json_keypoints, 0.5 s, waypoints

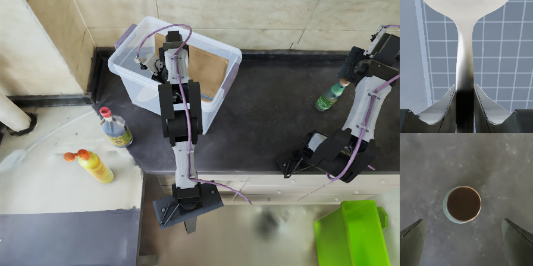R 166 -427 207, 51 -57 -64, -74 -67 0, 66. L 389 163 90, 27 29 -92, 69 -72 -2, 13. Camera -168 275 895, 40 -17 -90, -35 -94 2
{"right": {"points": [104.8, -358.1, 283.5, 198.2, -398.3, 206.7, 134.3, -455.7, 207.0]}, "left": {"points": [356.4, 129.2, 200.6, 400.6, 151.4, 90.0, 377.7, 175.4, 90.6]}}

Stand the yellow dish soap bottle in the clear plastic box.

{"right": {"points": [104.8, -358.1, 283.7, 198.3, -398.1, 206.9, 134.7, -455.4, 207.1]}, "left": {"points": [356.5, 129.2, 200.5, 409.3, 142.5, 89.7, 369.0, 184.5, 90.8]}}
